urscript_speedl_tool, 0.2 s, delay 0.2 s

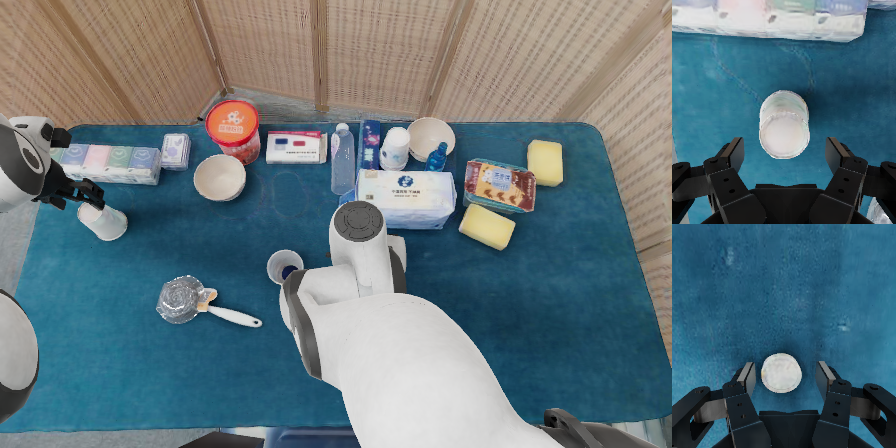R 44 833 197, 3 100 -2, -1 -2 -100, 55. L -520 737 328, 0 100 0, 100 0 -1, 72. Camera 858, 0 93 36, 100 -1 0

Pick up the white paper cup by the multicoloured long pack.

speedl(in_tool([0.000, 0.000, 0.000, -0.01, -0.01, 0.00]), a=5) # right
rq_move(90) # right
speedl(in_tool([0.000, 0.000, 0.000, 0.00, 0.00, 0.00]), a=5) # left
rq_move(40) # left
